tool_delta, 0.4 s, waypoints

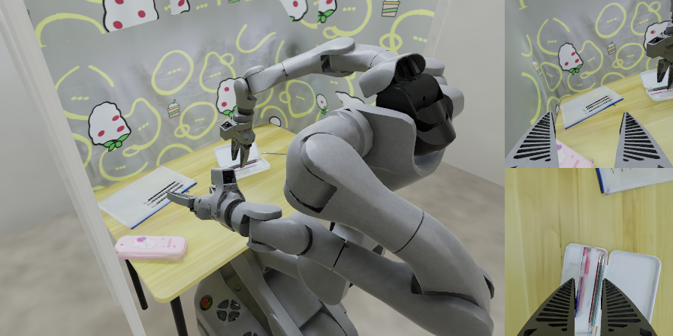R -58 709 1089, -12 99 12, -61 -17 77, 47. L -174 561 697, -59 34 73, 81 28 52, 119. Camera 765, 0 56 83, 100 0 0

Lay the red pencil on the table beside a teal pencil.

R399481505519496517500 L500500500500500500499
